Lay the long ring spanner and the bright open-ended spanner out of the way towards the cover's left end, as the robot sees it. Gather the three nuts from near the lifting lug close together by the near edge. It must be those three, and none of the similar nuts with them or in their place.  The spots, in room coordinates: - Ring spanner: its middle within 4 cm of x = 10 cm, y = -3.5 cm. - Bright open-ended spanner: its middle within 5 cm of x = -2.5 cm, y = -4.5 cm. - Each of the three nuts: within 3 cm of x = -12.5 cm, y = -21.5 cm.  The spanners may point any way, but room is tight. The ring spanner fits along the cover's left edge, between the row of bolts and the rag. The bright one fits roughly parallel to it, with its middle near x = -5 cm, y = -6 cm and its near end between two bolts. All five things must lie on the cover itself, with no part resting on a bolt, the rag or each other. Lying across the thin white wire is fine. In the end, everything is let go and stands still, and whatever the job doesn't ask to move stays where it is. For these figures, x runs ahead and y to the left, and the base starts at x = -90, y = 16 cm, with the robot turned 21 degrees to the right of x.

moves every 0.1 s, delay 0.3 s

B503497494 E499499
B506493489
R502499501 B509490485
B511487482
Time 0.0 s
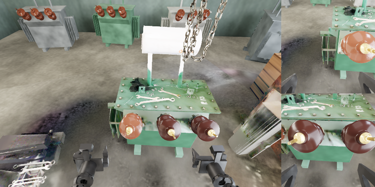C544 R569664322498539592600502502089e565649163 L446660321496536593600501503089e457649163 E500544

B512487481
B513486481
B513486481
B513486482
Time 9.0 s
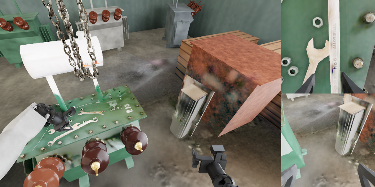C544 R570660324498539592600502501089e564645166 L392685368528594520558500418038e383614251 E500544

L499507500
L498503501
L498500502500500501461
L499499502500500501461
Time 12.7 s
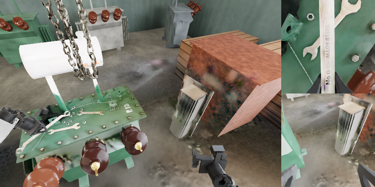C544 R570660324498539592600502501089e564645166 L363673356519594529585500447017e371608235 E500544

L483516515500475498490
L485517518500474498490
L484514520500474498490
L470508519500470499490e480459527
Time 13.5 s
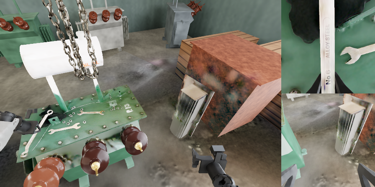C544 R570660324498539592600502501089e564645166 L344682364500594534600498506017e376610244 E500544

L486523510499483500490e516503528
L502517507500496500490
L505510505
L499505501
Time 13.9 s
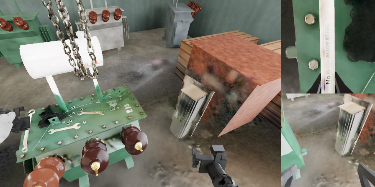C544 R570660324498539592600502501089e564645166 L329686367486594531592501538017e377606253 E500544

L494500500
L495499500500500501514
L497500500500500501511e496495500
L498500500500500501510e496495500
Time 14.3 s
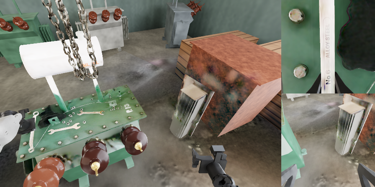C544 R570660324498539592600502501089e564645166 L332691369487594531592500539017e380607257 E500544

L496499498
L497500498
L499503497
L500503497
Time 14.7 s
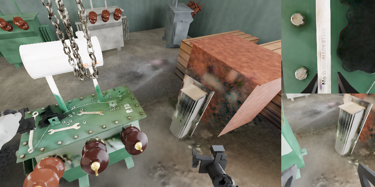C544 R570660324498539592600502501089e564645166 L331690370487594532592500539027e380606257 E500544

L501502499
hold
hold
hold
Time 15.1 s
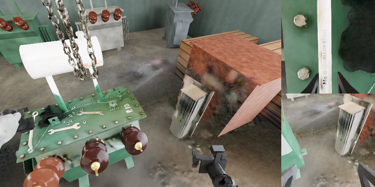C544 R570660324498539592600502501089e564645166 L331690370487594532592500539027e379606257 E500544

hold
L500494500
L500489500
L500477500
L500469499
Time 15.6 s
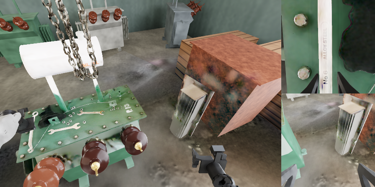C544 R570660324498539592600502501089e564645166 L331690369486594532592500539027e379606257 E500544

L506470499500508500500e479478488
L512477499499516501500e478473490
L517484499497524502500
L522484506499529502500
